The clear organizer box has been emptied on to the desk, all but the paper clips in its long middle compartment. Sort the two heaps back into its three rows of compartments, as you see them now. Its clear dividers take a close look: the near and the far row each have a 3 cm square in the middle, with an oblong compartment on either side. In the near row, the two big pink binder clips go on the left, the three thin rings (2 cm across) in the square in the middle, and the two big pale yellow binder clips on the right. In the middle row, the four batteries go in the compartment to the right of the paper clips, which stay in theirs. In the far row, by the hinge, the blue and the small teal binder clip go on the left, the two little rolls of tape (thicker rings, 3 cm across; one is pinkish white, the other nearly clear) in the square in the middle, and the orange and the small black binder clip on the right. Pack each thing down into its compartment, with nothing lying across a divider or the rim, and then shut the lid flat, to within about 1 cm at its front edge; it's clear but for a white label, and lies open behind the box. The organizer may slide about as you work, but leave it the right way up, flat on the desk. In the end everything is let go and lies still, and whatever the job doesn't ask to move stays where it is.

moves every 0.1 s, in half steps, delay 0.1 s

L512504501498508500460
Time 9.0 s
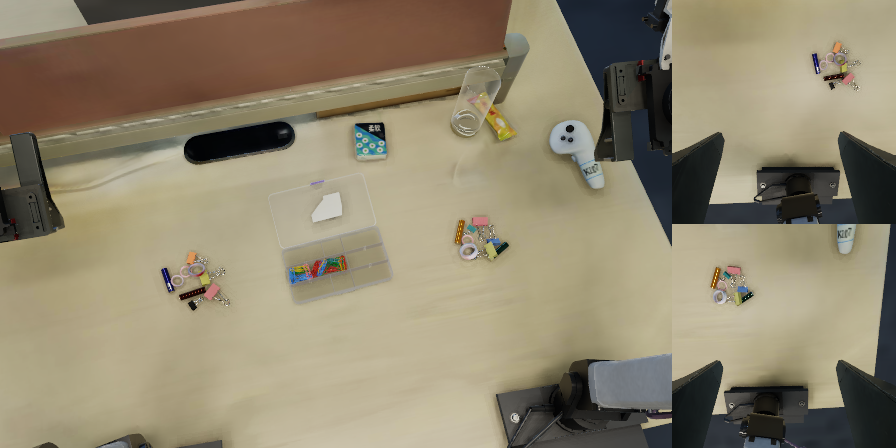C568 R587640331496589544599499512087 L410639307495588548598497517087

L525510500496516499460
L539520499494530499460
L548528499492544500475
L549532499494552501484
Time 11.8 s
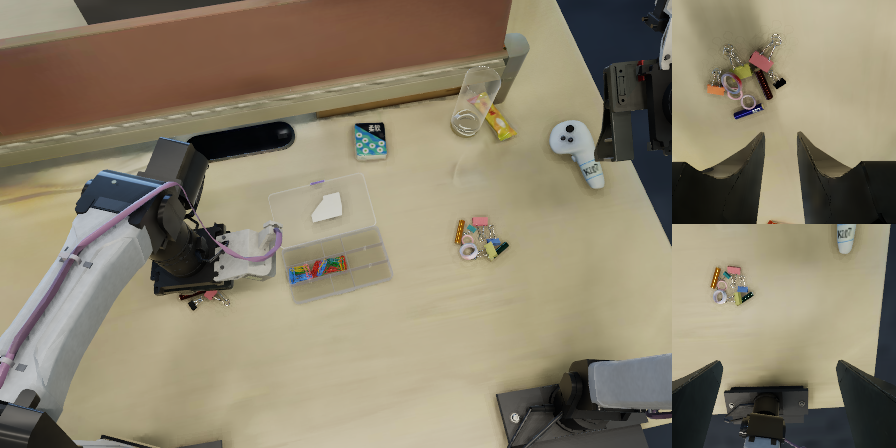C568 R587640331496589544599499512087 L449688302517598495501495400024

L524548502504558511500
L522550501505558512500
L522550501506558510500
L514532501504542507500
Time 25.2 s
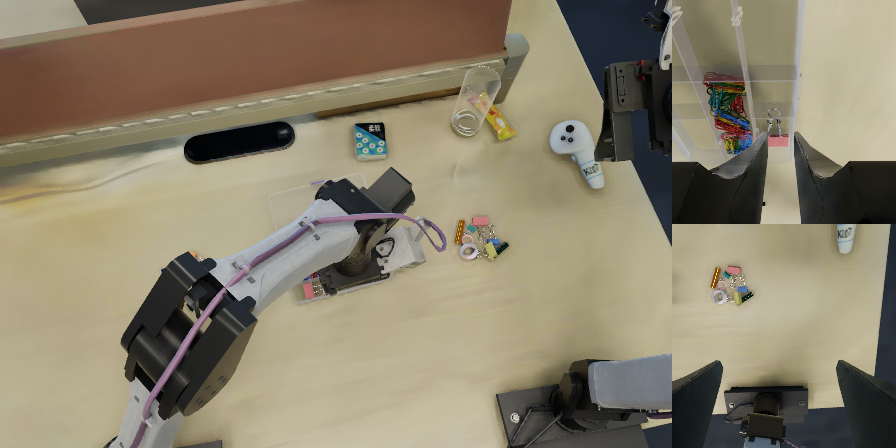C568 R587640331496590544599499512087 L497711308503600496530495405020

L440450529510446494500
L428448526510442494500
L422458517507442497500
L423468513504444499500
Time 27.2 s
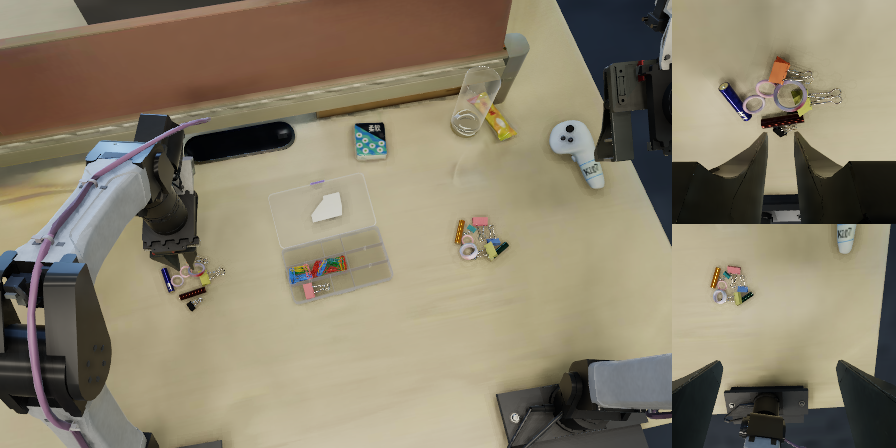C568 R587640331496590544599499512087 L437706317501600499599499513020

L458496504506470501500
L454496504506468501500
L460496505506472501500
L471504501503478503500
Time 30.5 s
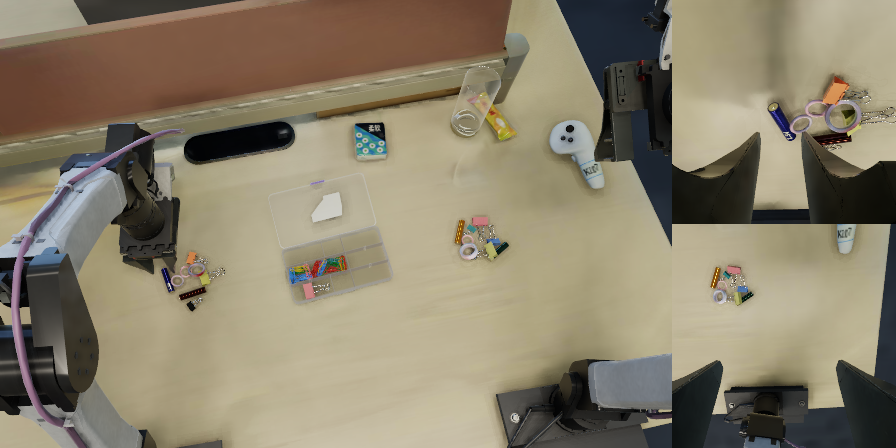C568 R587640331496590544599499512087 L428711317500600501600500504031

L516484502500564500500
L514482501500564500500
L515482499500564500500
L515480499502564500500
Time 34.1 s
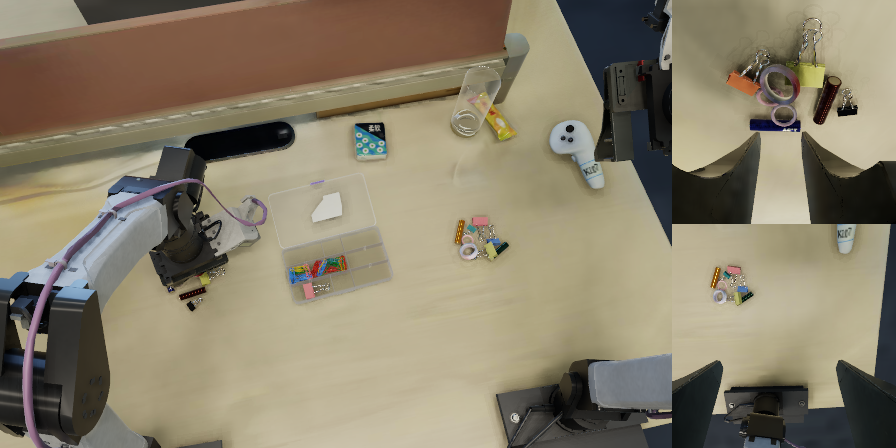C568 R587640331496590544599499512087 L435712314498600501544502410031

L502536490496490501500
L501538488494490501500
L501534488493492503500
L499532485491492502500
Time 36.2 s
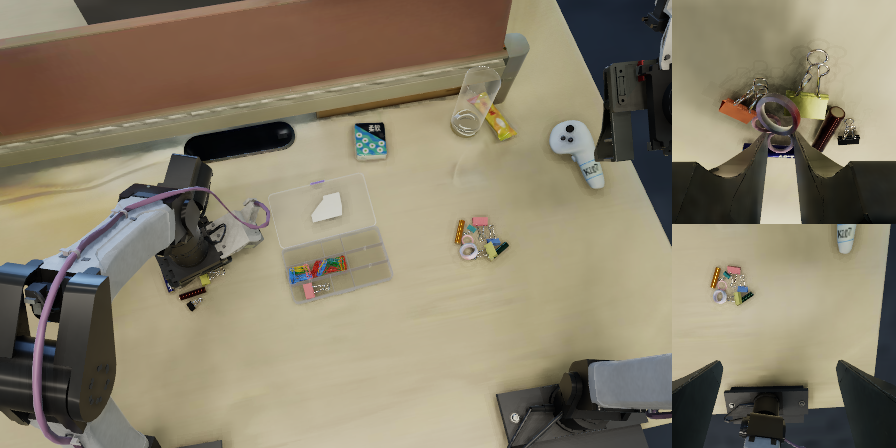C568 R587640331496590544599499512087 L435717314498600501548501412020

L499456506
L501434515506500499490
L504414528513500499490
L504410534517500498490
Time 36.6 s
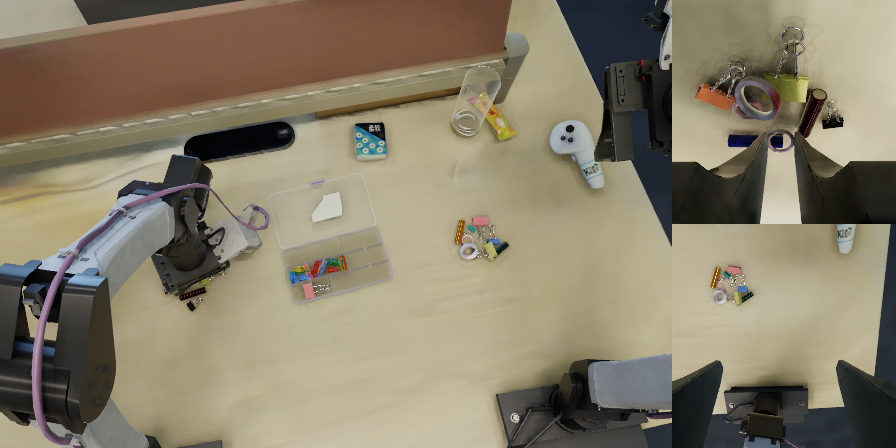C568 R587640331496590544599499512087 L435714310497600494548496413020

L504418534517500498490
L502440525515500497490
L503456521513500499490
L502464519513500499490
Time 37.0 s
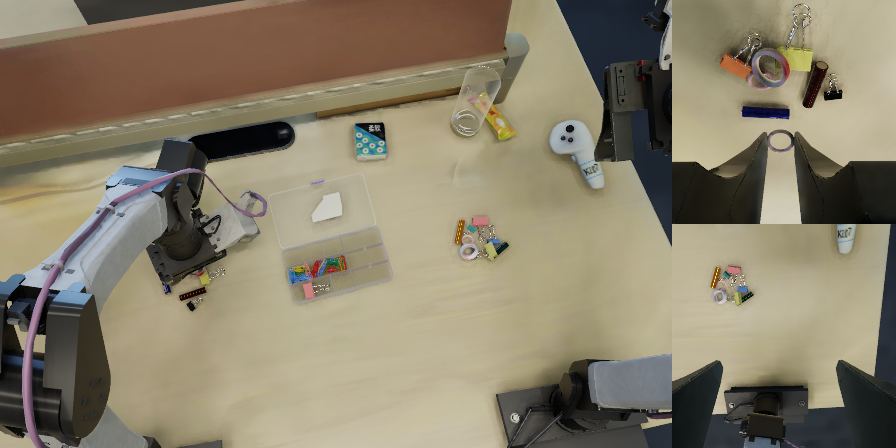C568 R587640331496590544599499512087 L435707312497600496548498412020

L502466519511500498490
L504466519511500498490
L504466519511500498490
L502470519511500498490
L502482511506500499490
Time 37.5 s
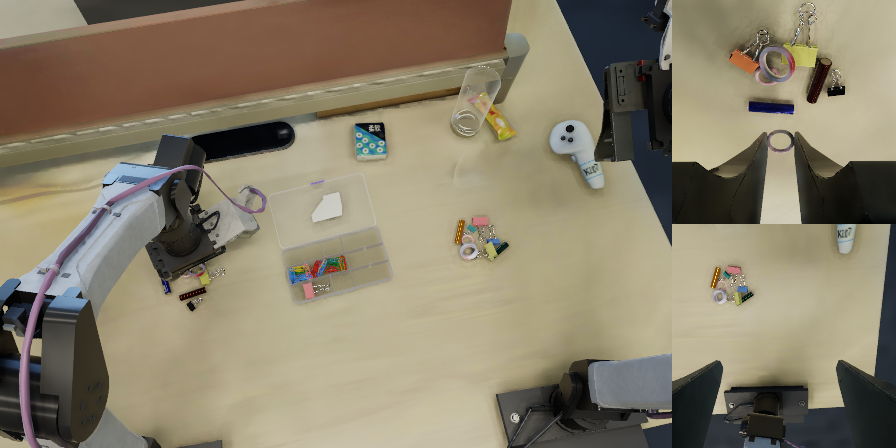C568 R587640331496590544599499512087 L435705313498600499548501412020

L499492504
L500500500
hold
hold
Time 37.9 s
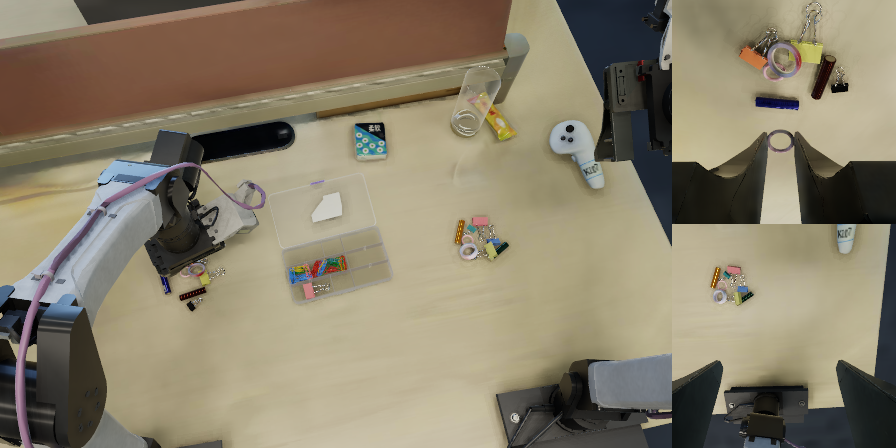C568 R587640331496590544599499512087 L435703314498600501548502412020

hold
L515500499500506498490
L527498498501510496490
L556496497501518494490
L575494495501522494490
L566494497501518494490
L571496496500516492490
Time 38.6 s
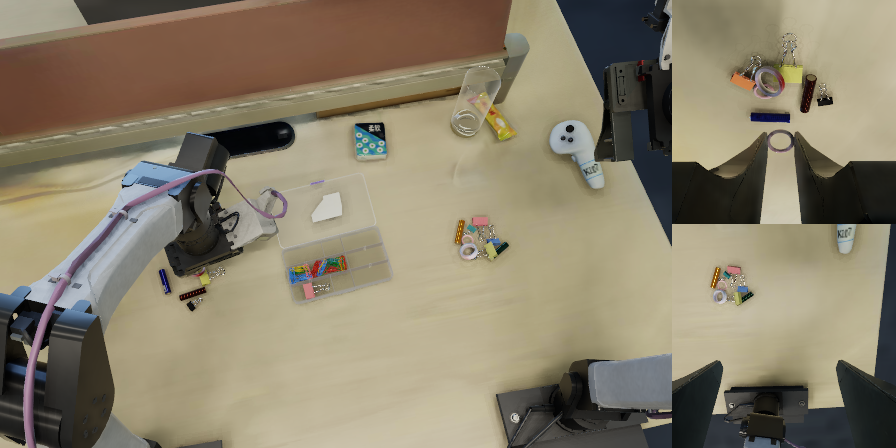C568 R587640331496590544599499512087 L444702314498600502539503408020

L577498496498514491490
L592500493498516489490
L568508491496510491490
L566516489492510492490
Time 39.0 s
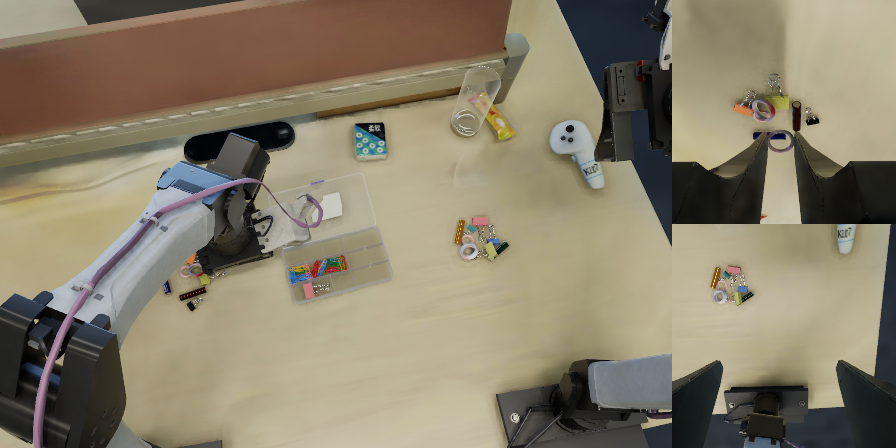C568 R587640331496590544599499512087 L456700314501600505530505405020

L572520490491512494490
L591520489490516491490
L567522487489512493490
L567524487489510493490
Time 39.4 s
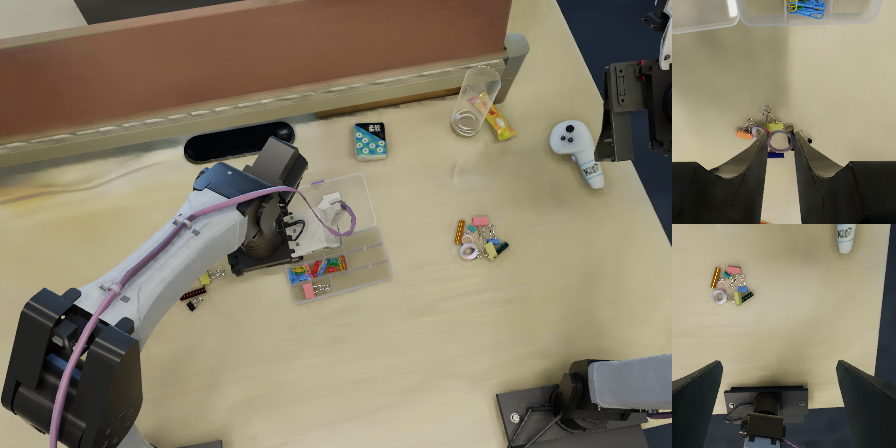C568 R587640331496590544599499512087 L467699314504600506522505403020

L573524488489512495490
L590526486489516493490
L565526485489512495490
L563528486489512495490
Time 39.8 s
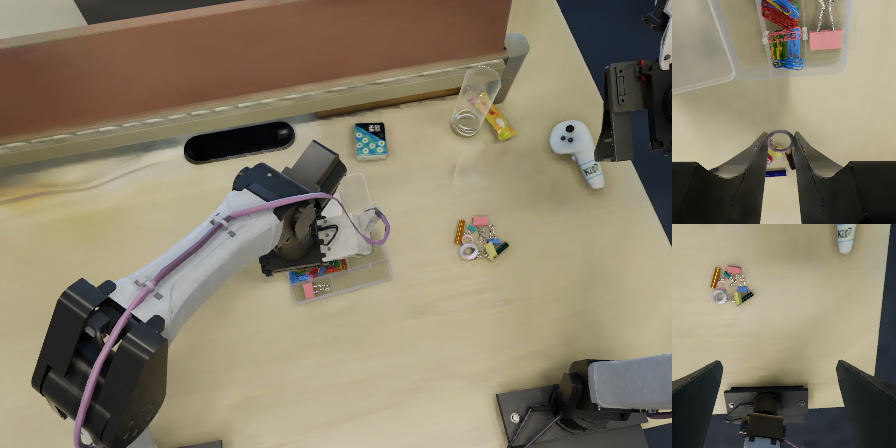C568 R587640331496590544599499512087 L479700314506600505514504401020

L571530488489512495490
L590534486489516495490
L565532485489512495490
L557536485489512495490
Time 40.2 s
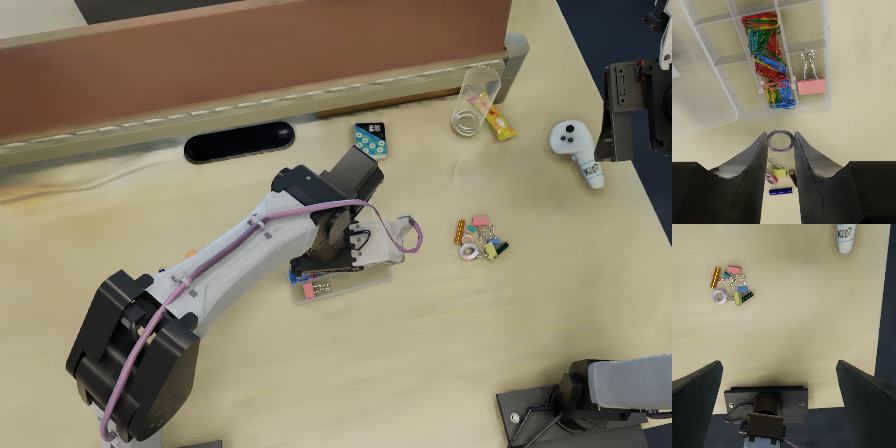C568 R587640331496590544599499512087 L490701314508600504506503400020

L552536488488512497490
L556540489488512497490
L553540484488512497490
L541538485488510497490
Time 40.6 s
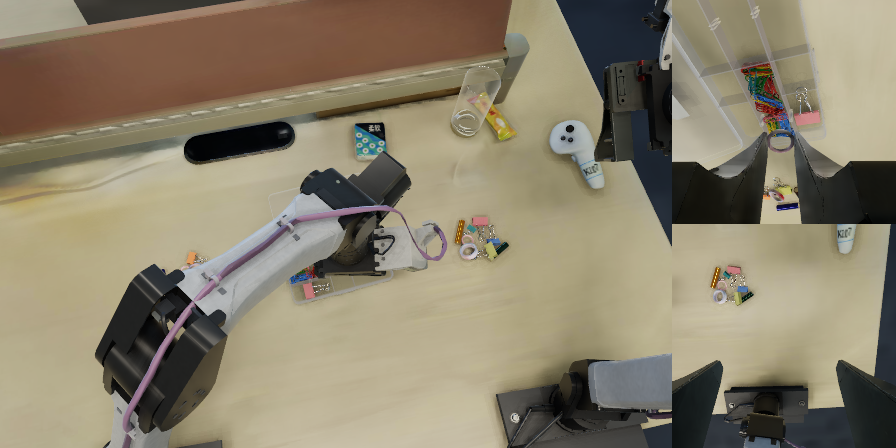C568 R587640331496590544599499512087 L499703313510599502500502400020

L528540486490510500490
L519542488490508500490
L515546487490508500490
L514546491490508498490
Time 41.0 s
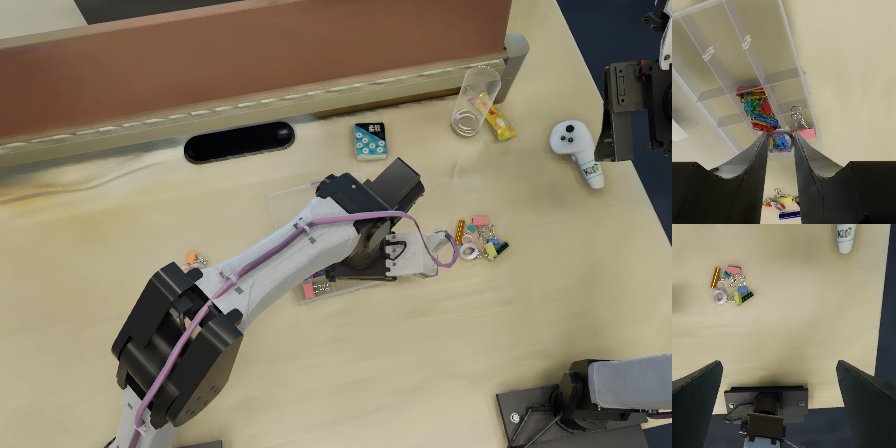C568 R587640331496590544599499512087 L502705312510599501498501400020

L515546489490510498490
L511548486490510500490
L510548486489510502490
L506546483489508502490
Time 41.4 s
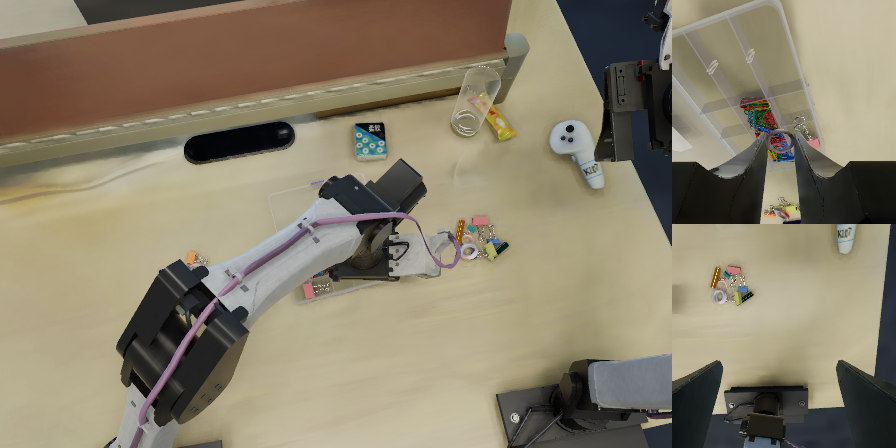C568 R587640331496590544599499512087 L504706313512599501496501400020

L504542484489508502490
L504538484489508502490
L502538484489506502490
L502538484489506502490
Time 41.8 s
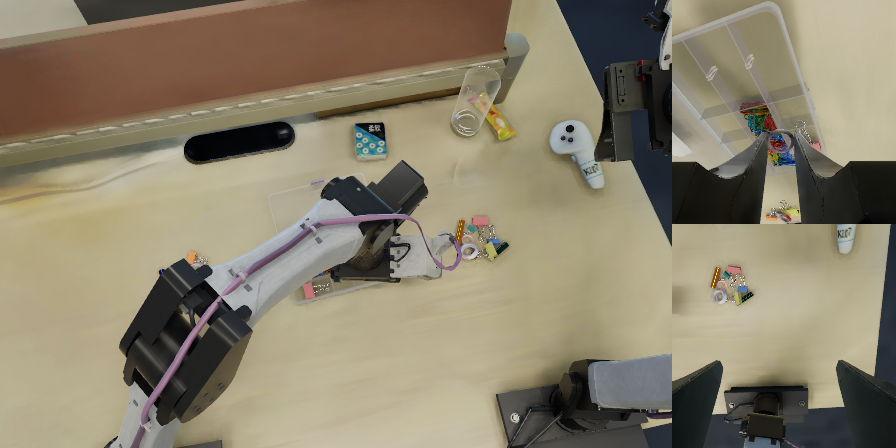C568 R587640331496590544599499512087 L504707313512599501495501400020

L502538484489506502490
L500532484491506502490
L497522487494504501490
L496512491
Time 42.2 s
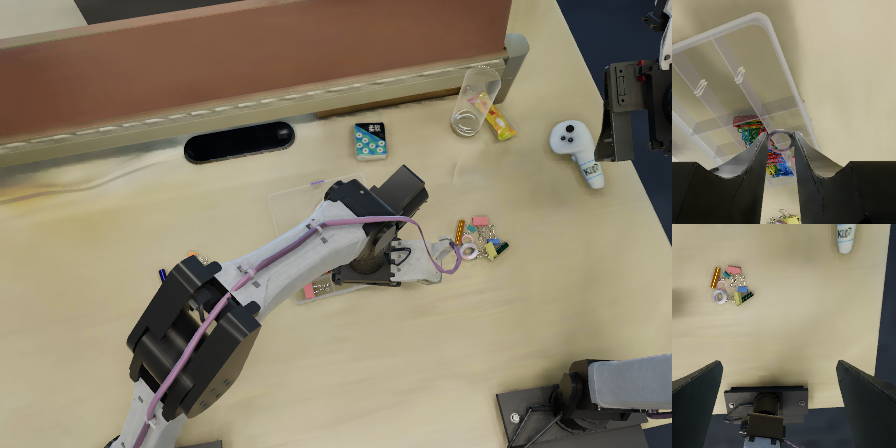C568 R587640331496590544599499512087 L505711312512599497493498400020

L497506495
hold
hold
hold
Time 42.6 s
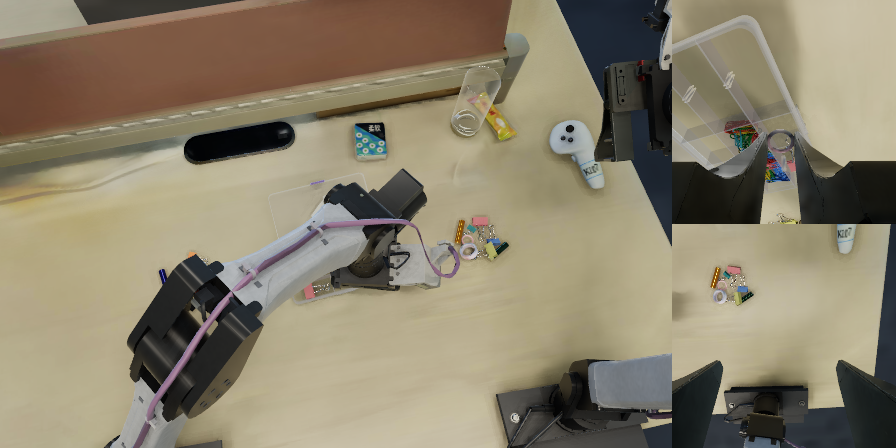C568 R587640331496590544599499512087 L504712311512599496492497400020

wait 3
L500498502500500500514
L500498502500500500510
L500498502500500500506
hold
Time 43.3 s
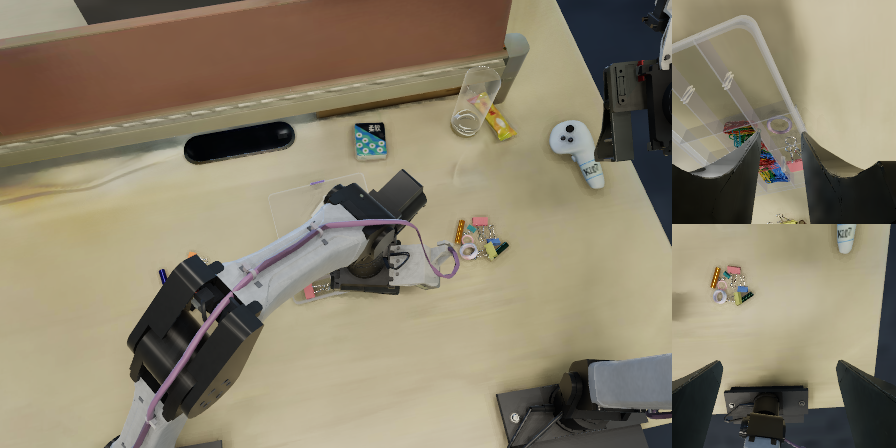C568 R587640331496590544599499512087 L504712311512599496492497400030

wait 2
L500496502
L501492502
L501488502
L503482503
L499472506502490499500
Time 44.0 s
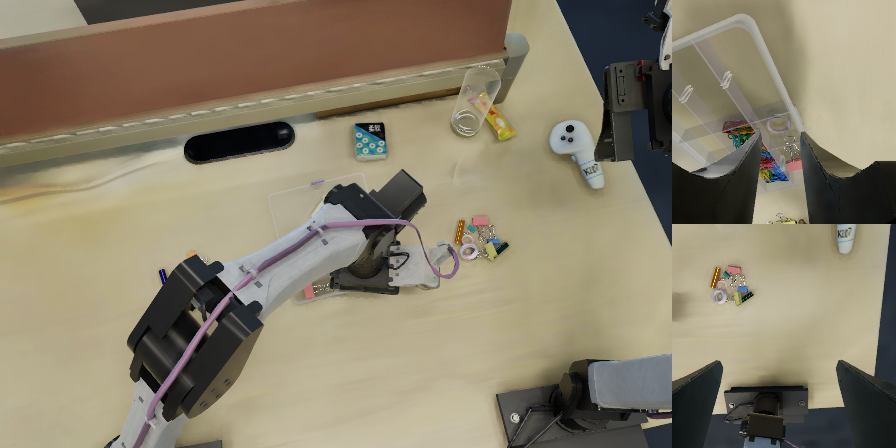C568 R587640331496590544599499512087 L504712310511599495492496400029

L496462509503482497500
L478456513505466495500
L463448518508454494500
L443446517508444492500
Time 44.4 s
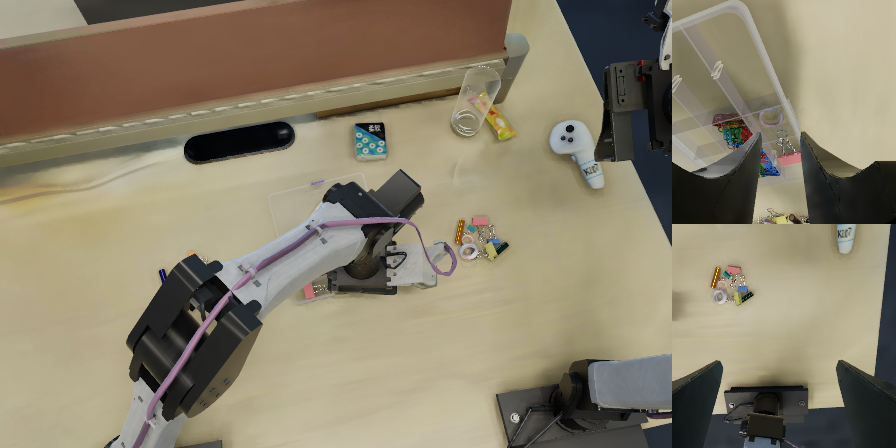C568 R587640331496590544599499512087 L502712309510599494496494400029

L431450513508440494500
L432460511508438494491
L432468509507438496491
L428470508507438497495
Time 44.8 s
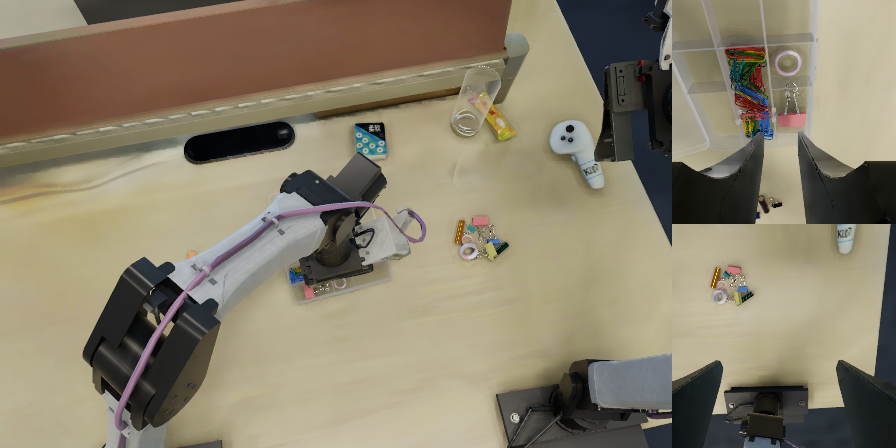C568 R587640331496590544599499512087 L491707311513599498526495404023

L428470510509438498500
L427472512509438498500
L425472511509438498500
L425476511510438500500
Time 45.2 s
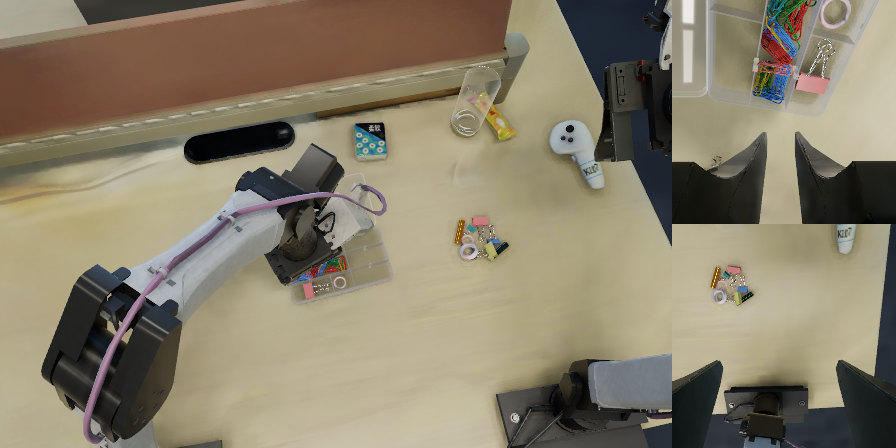C568 R587640331496590544599499512087 L480706312514599502553494415021

L426476509510438500500
L424478509510438500500
L422478508510438500500
L422480508510438500500
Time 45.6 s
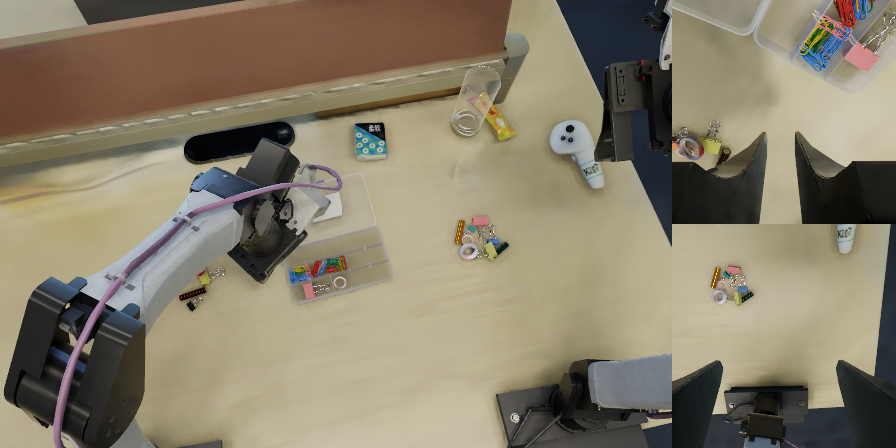C568 R587640331496590544599499512087 L468705312513599507575494434021

L424482509510438502500
L424484507510438502500
L422486506512438503500
L421486506511438505500
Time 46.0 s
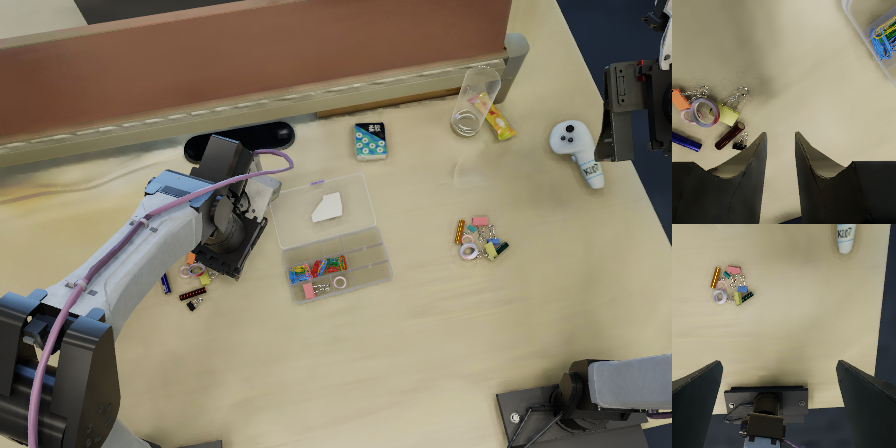C568 R587640331496590544599499512087 L457705313511599511591495459021

L421486506509438504500
L421488506509440504500
L421490506511440505500
L421492504511440507500
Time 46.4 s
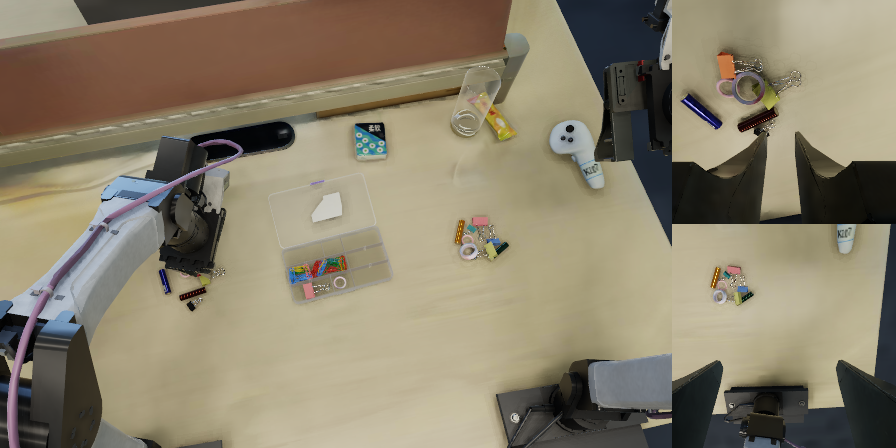C568 R587640331496590544599499512087 L445705314506599515599496487021

L423492503509440506500
L444490503509456506500
L450492503509460506500
L454494502509462506500
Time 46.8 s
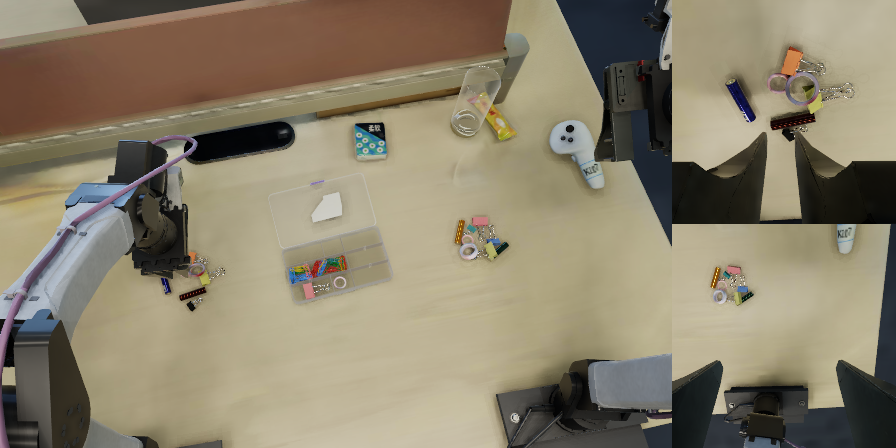C568 R587640331496590544599499512087 L435706314502599517599496512021

L451494501508462508500
L457494500506468508500
L467496502506474508500
L475502502506478508500
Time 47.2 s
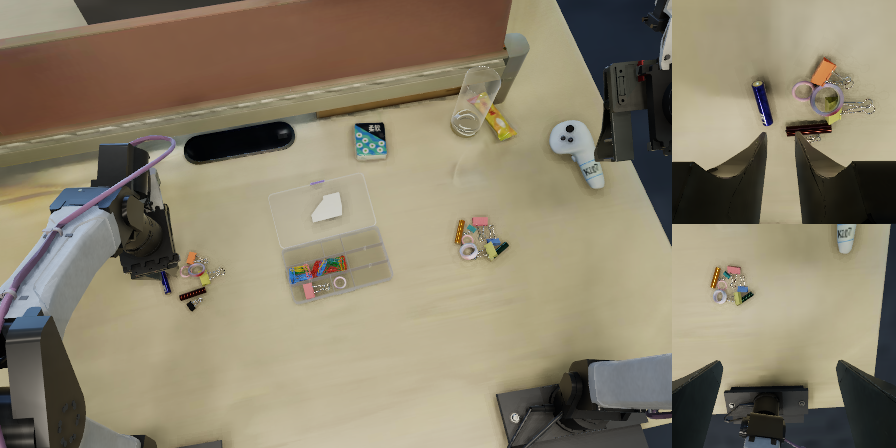C568 R587640331496590544599499512087 L430707314499598517597497526021

L480506499506482508500
L480510497504482507500
L478510497503482507500
L478510497503482507500
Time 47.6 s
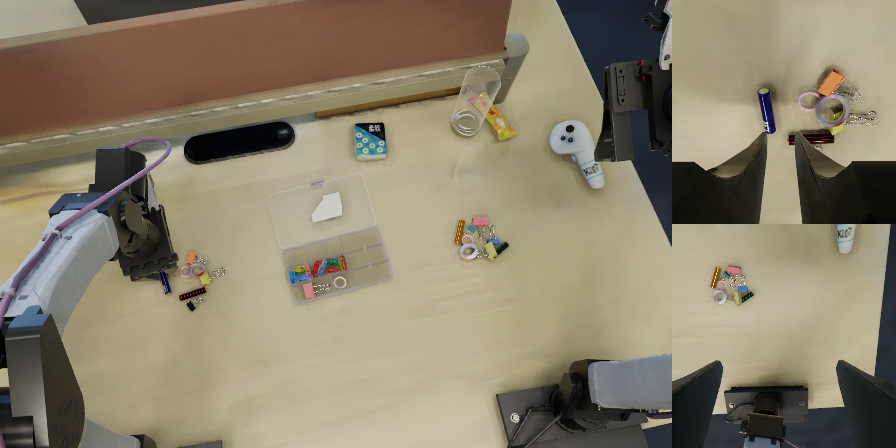C568 R587640331496590544599499512087 L429709314497598519595497531021

L480508497503484507500
L482506496501488506500
L484502496501490506500
L484502496501490506500
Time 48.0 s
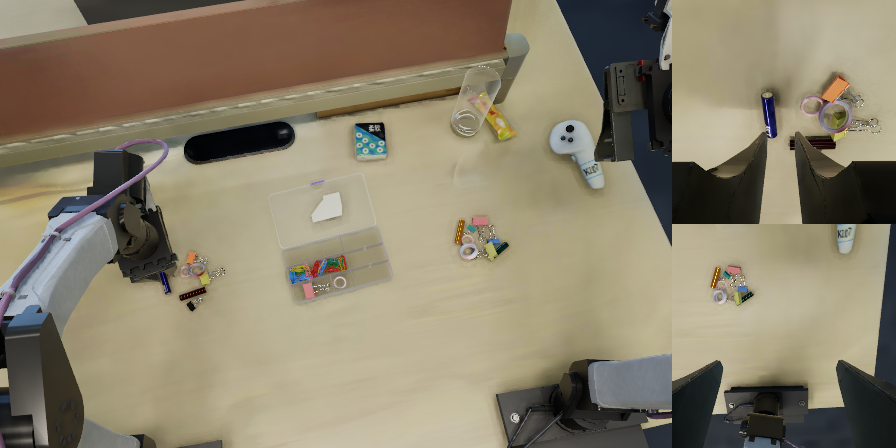C568 R587640331496590544599499512087 L429710314497598520594496534021

L484502496501492506500
L484502496501492506500
L486500497501494506500
L490498500501496504500
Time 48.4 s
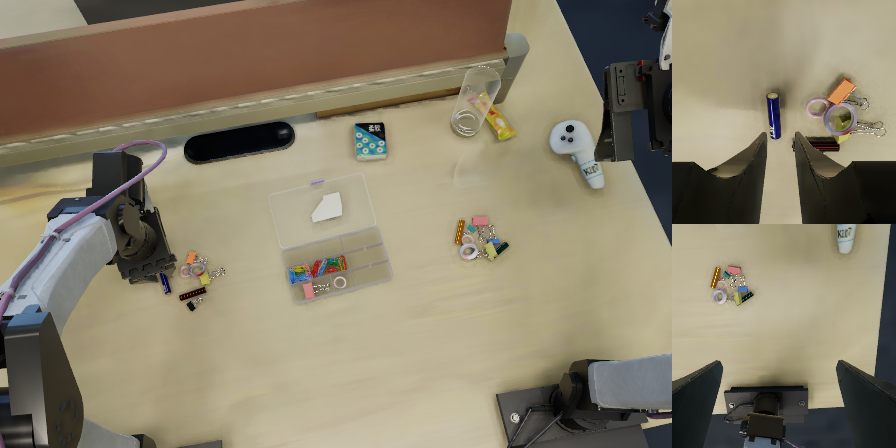C568 R587640331496590544599499512087 L428710314495598519593498536021

L494498501
hold
hold
hold
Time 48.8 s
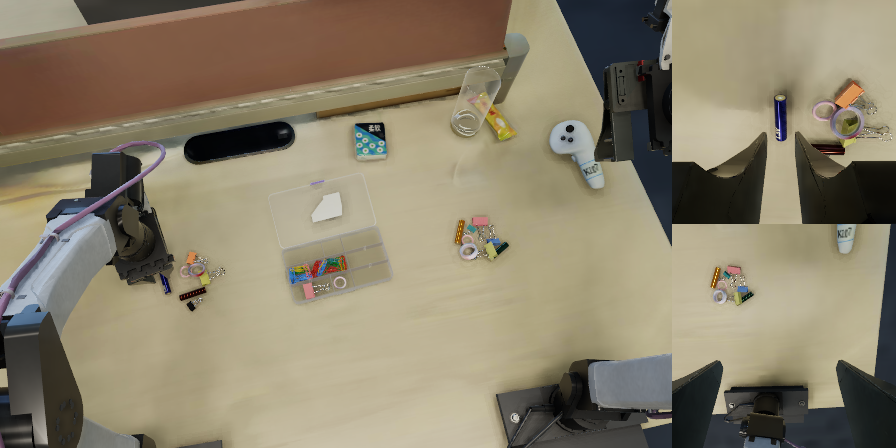C568 R587640331496590544599499512087 L426711314493598519593499538021

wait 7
L502504500
L500512498
L501522496
L499530496
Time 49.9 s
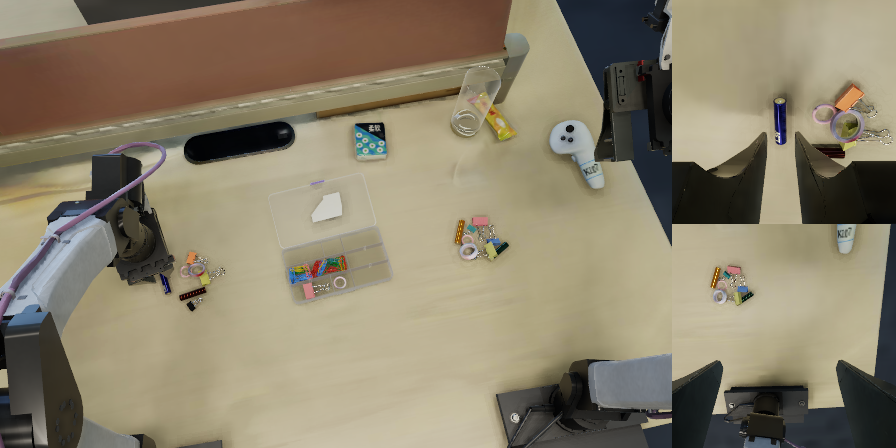C568 R587640331496590544599499512087 L426711314493598521593499538021

L499532496
L499534494
L501528494494500499500
L501524494492500500500
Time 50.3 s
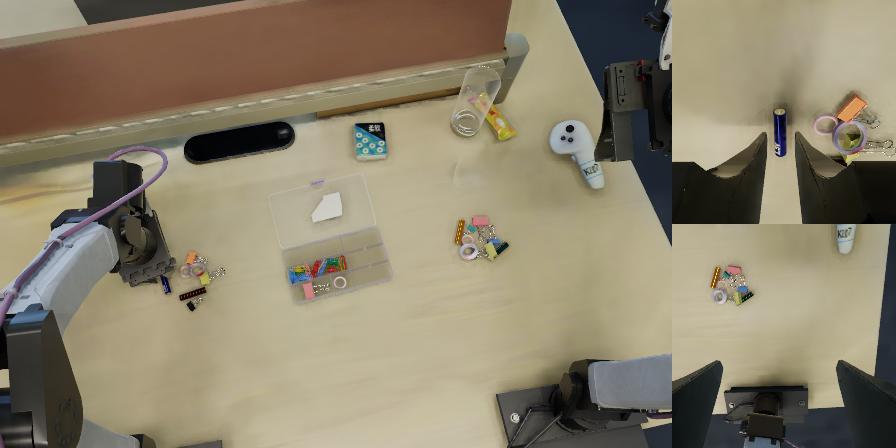C568 R587640331496590544599499512087 L426714315493597523592498538021

L501522494492500500500
L501520494492500500500
L501518494494500501500
L501518496494500501500
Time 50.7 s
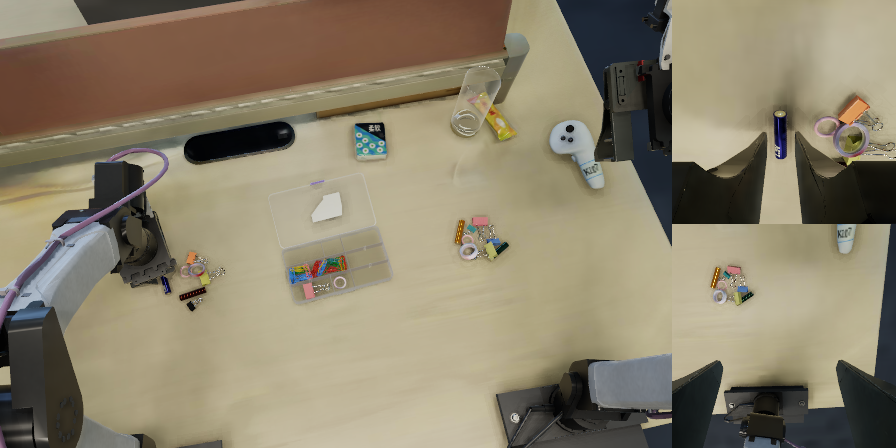C568 R587640331496590544599499512087 L426714314493597523592498538021

L501518494494500501500
L501514494494500499500
L500506498496500499484
L500502500498500500484
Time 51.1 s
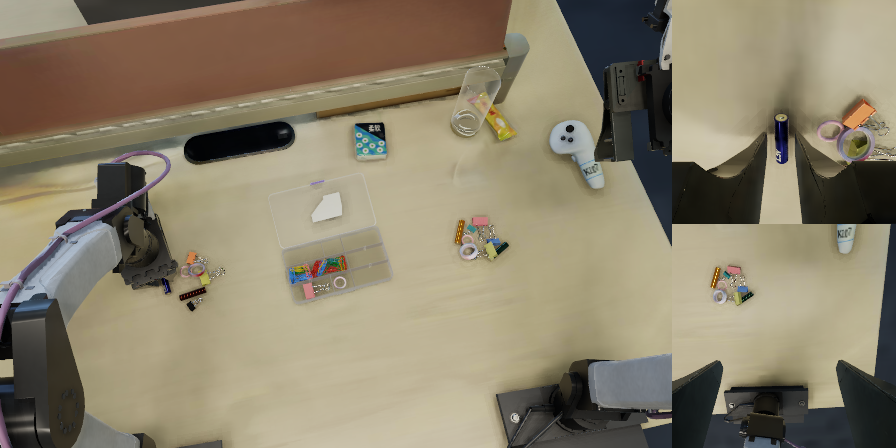C568 R587640331496590544599499512087 L426716314493598521592499538016

L502500500500500500494
hold
hold
hold
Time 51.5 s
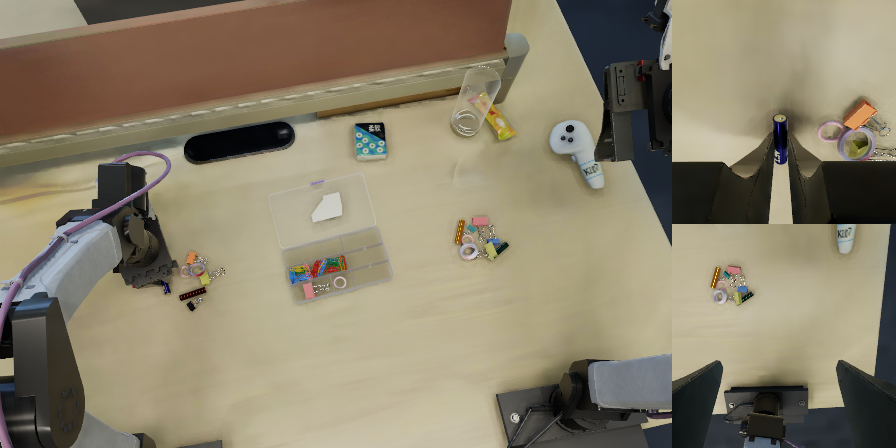C568 R587640331496590544599499512087 L426717314493598520592499538010

L500498500
L500494500
L500488500
L500482502
L499468504
L500456508
L500434518508500500491
L498412526512500501491
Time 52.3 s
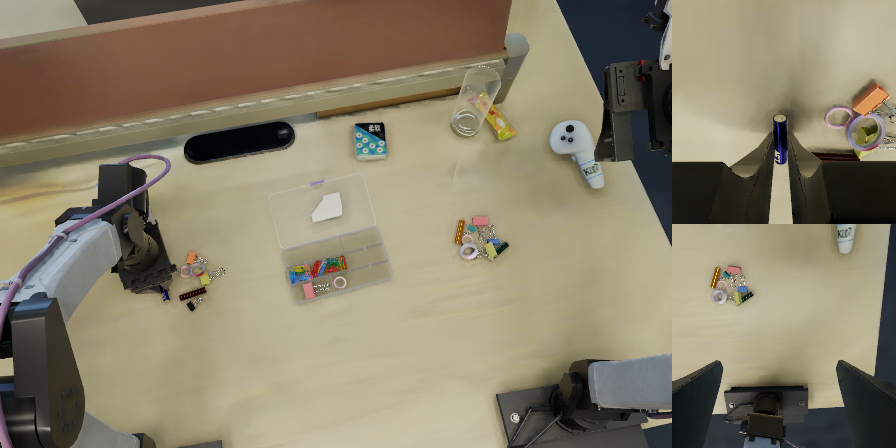C568 R587640331496590544599499512087 L426715310493599514592501538010

L499410531516500502491
L499418531518500500491
L498442524514500501491
L498458518512500501491
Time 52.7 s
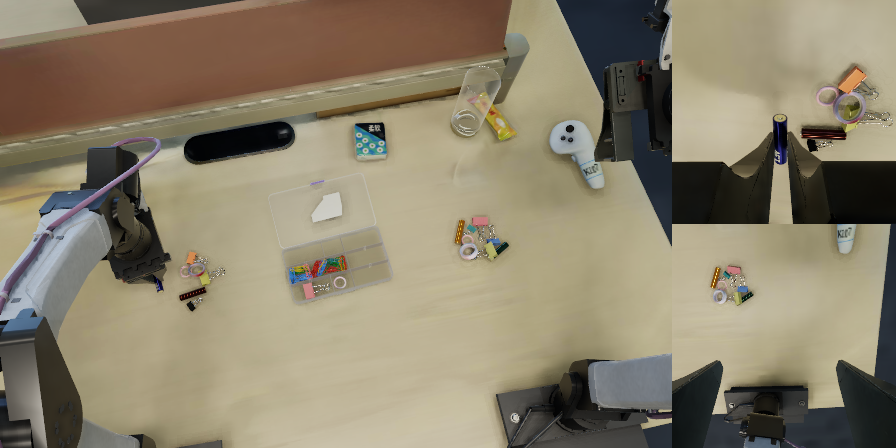C568 R587640331496590544599499512087 L426707312493599515592501538010

L500466518512500501491
L500468518512500501491
L500468518512500501491
L498468518512500501491
L499472514510500500491
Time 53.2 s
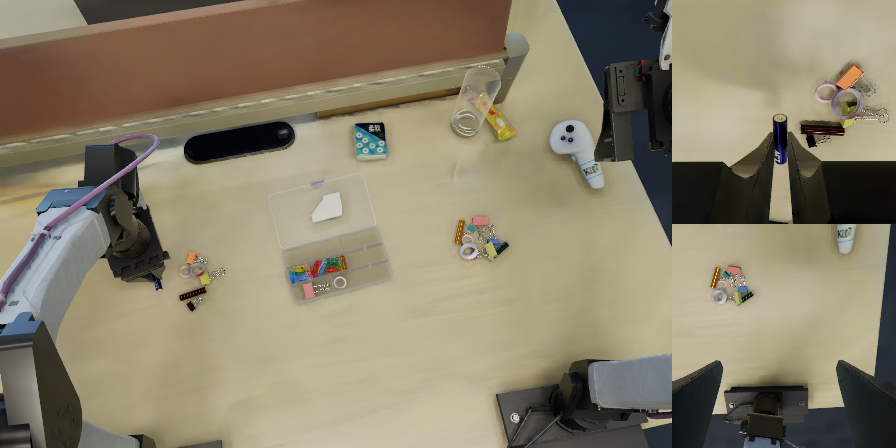C568 R587640331496590544599499512087 L426706312493599516592501539010

L500482508506500499491
L500492502
hold
hold
